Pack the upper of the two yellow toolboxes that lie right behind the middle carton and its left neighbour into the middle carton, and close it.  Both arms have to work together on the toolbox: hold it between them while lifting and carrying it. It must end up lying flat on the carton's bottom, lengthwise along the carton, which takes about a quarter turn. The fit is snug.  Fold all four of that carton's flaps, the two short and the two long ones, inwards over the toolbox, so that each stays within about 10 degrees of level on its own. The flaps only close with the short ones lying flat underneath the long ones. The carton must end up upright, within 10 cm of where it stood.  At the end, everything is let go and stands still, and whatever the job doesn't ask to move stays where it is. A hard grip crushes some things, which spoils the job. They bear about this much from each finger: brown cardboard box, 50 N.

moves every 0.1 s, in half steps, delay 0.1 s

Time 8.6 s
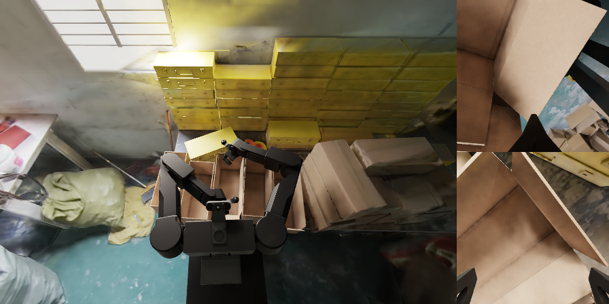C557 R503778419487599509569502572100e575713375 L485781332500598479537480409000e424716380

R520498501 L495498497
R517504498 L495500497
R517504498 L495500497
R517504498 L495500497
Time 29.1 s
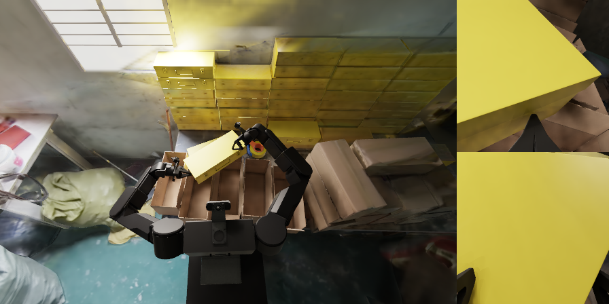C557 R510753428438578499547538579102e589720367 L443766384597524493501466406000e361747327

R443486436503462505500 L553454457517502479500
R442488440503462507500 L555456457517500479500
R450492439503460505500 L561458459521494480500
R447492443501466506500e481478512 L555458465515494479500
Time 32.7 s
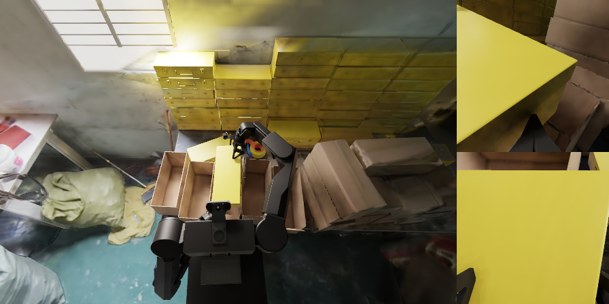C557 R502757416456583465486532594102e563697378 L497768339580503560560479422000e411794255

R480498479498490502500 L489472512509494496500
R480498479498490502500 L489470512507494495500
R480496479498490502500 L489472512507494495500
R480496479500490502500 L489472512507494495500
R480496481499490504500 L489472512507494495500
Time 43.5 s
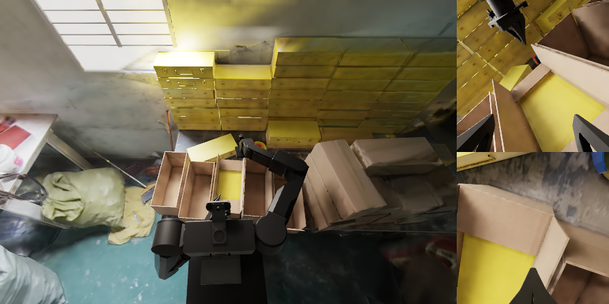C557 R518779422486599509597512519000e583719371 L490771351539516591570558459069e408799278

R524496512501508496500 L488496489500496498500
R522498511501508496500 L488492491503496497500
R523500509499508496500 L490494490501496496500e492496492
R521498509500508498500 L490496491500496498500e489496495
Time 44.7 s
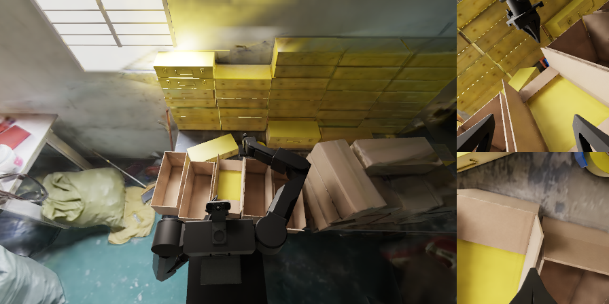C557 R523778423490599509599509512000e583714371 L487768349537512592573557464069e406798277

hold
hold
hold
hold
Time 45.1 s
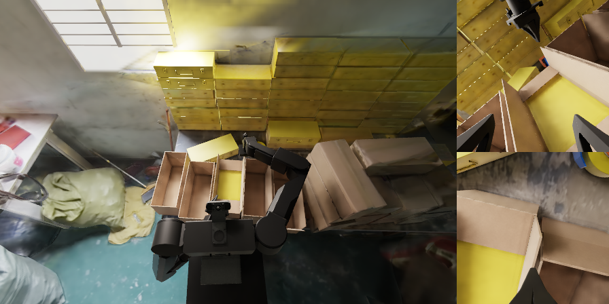C557 R523778424490599509599509512000e583714371 L487768349537512592574557463069e406798276

hold
R513514515
R529526533
R529540527
R518550512
R500542500
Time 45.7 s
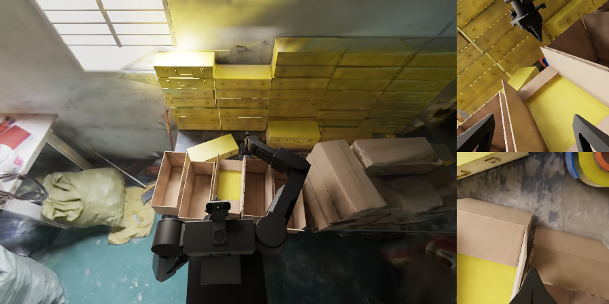C557 R527782428489599510599510512000e583716371 L487768349537512592574557463069e406798276

R492530498
R466514498498500498500
R444508495498502498500
R427510498497500497500
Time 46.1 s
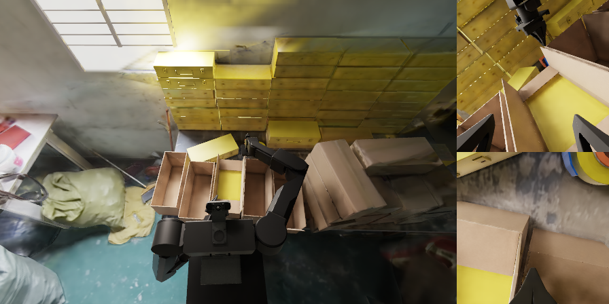C557 R526787429490599509599509508000e581718372 L487768349537512592574557463069e406798276

R424516499495502495500
R432536503495506495500
R434552501493504494500
R457548498493504496500
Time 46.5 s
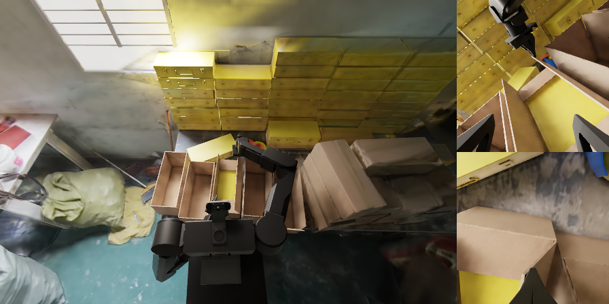C557 R513790430493600507600506505000e570720377 L487768349537512592573557463069e406798276

R474554498495506495500
R484564500495508495500
R486564497493506494500
R487554493493504494500
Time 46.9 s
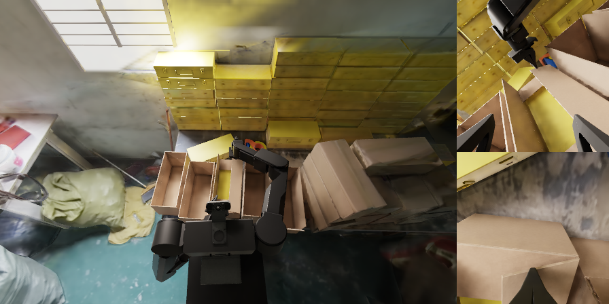C557 R509800430497600504600503500000e562726379 L487768349537512592573557463069e406798276

R494520499
R496500499
R494450499500502498500
R494402499498502498500
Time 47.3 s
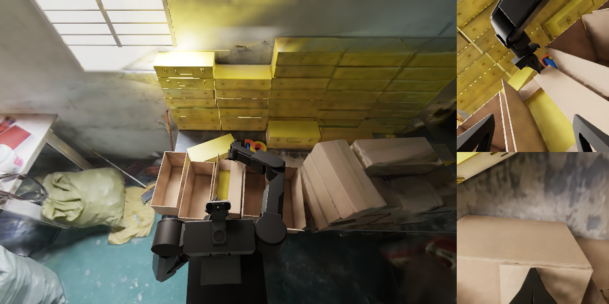C557 R509804429499600500600501497000e558726380 L487768349537512592573557463069e406798276

R487364505497504495500
R490360510495512493500
R454398504492512492500
R410430498491506494500e394428513
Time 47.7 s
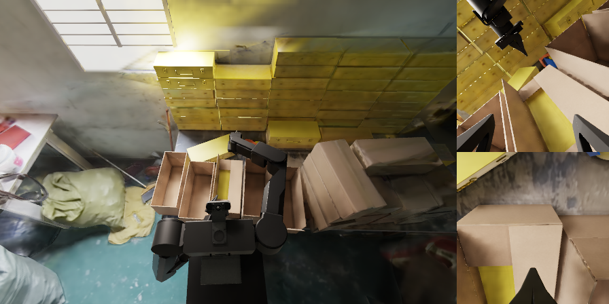C557 R509781430503600496599496488000e556713381 L487768349537512592573557463069e406798276

R388466497e383452510
R408480506503498495500
R431494507
R432506503
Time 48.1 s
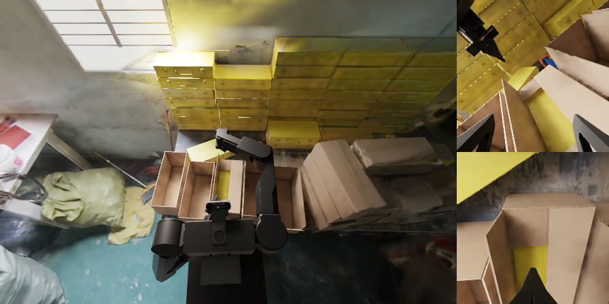C557 R491774430505600493599494488000e537704383 L487768349537512592573557463069e406798276

R418514498
R426520493e416500491
R446544492e432514491
R471556502
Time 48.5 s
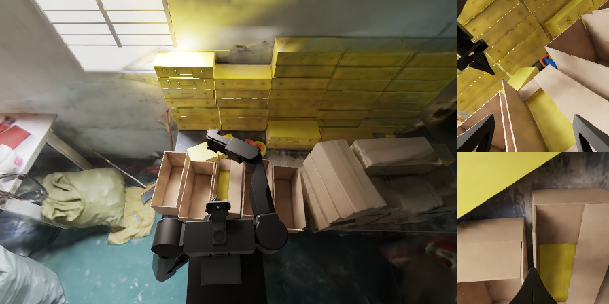C557 R478777429504600492599495487000e524706382 L487768349537512592573557463069e406798276

R498566502
R514578491
R544546487
R570518491
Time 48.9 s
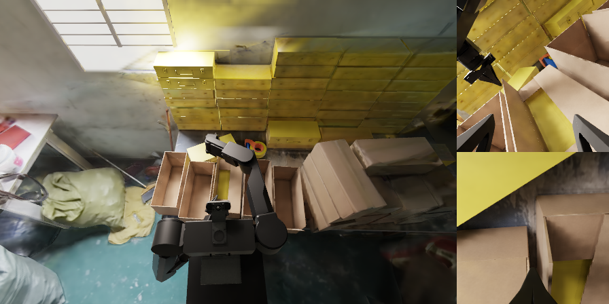C557 R477788429505600493599494487000e521712382 L487768349537512592573557463069e406798276

R560500497
R550514497
R539528490
R536528486
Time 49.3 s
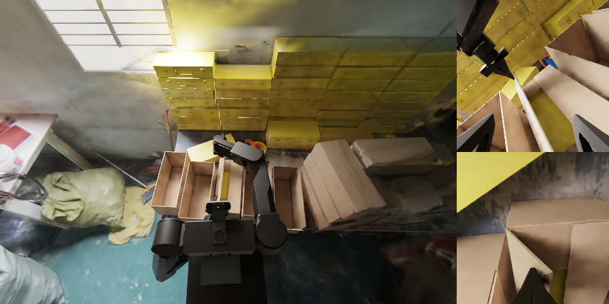C557 R488791429506600493599493486000e531714383 L487768349537512592573557463069e406798276

R543552489
R528566492
R515552489
R512540492
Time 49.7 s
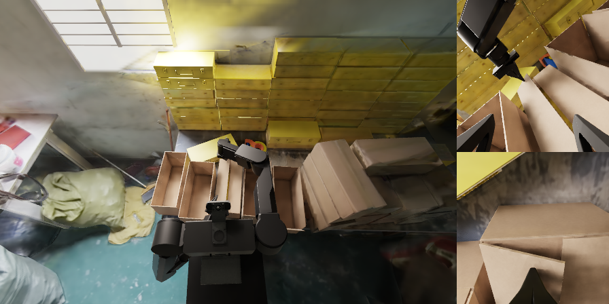C557 R493800427506600493599494488000e536718383 L487768349537512592573557463069e406798276

R511530505
R511518505
R505512495
R502458490500500500514
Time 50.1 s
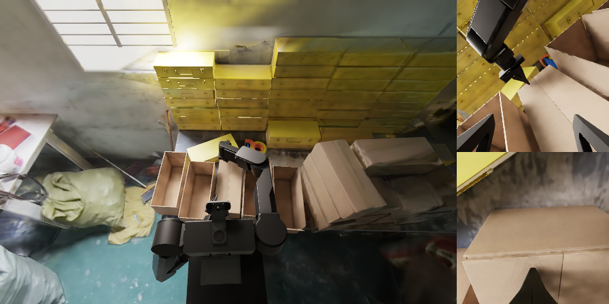C557 R495804428506600493599494487000e537721383 L487768349537512592573557463069e406798276

R505410487500500500510
R505378489502498502529
R507376489503498503520
R506406475500496502532
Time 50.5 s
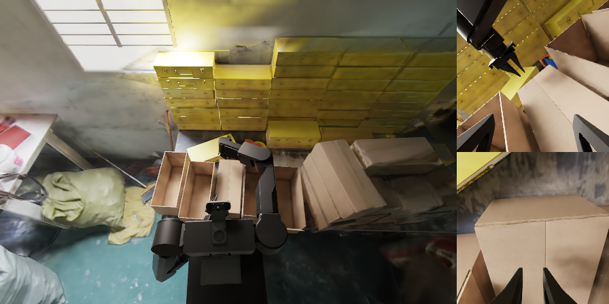C557 R496788426507600494599492485023e541712383 L487768349537512592573557463069e406798276

R505424468498496502522
R505430470500496502533
R508430475502498502522
R506456481500498502512
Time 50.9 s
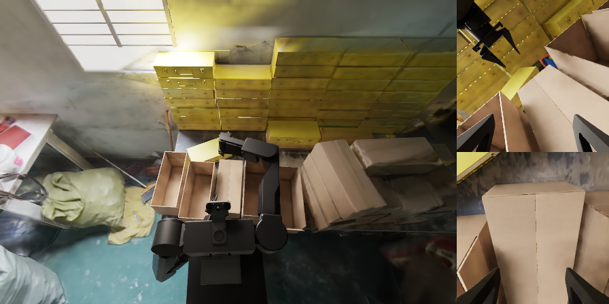C557 R497774422507600493599492486063e546701382 L487768349537512592573557463069e406798276

R502482490
R499498494
R501500494
R501500494
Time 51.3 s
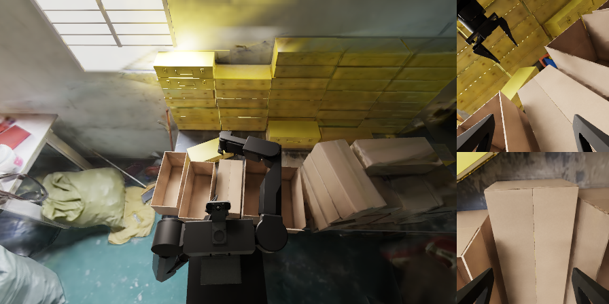C557 R498770421506600494599493487069e548698381 L487768349537512592573557463069e406798276

R499500494
R501500496
hold
hold
hold
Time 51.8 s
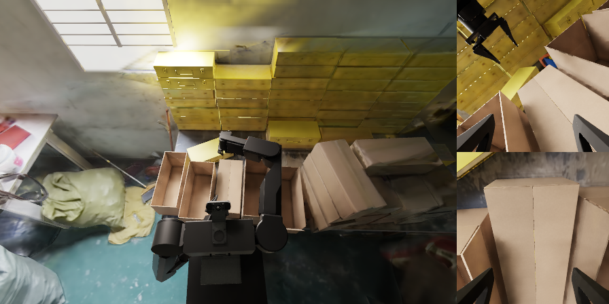C557 R498770420506600493599493487069e548698381 L487768349537512592573557463069e406798276

hold
hold
hold
hold
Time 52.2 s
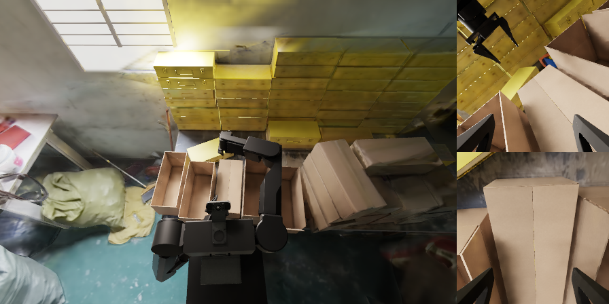C557 R498770420506600493599493487069e548698381 L487768349537512592573557463069e406798276

hold
hold
hold
hold
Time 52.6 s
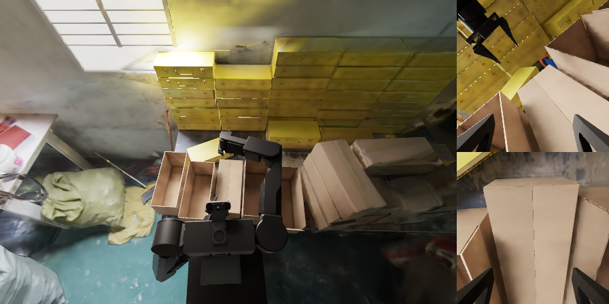C557 R498770420506600493599493487069e548698381 L487768349537512592573557463069e406798276

hold
hold
hold
hold
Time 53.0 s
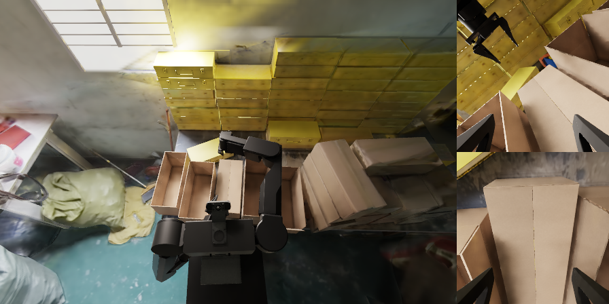C557 R498770420506600493599493487069e548698381 L487768349537512592573557463069e406798276

done
